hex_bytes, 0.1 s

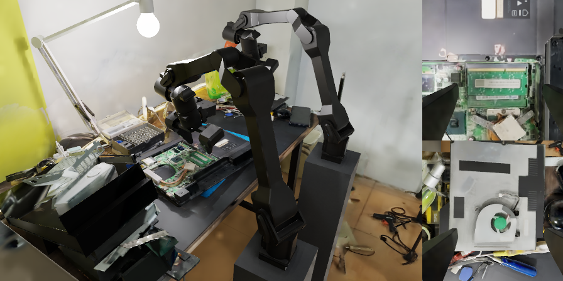R 169 459 1233, 24 93 28, 81 -3 -59, 79. L -33 516 835, 23 95 20, 71 -2 -71, 75. Camera 594, 0 51 86, 100 0 0

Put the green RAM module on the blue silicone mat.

8028027FB8008008001307F980081E8147F27F51DC
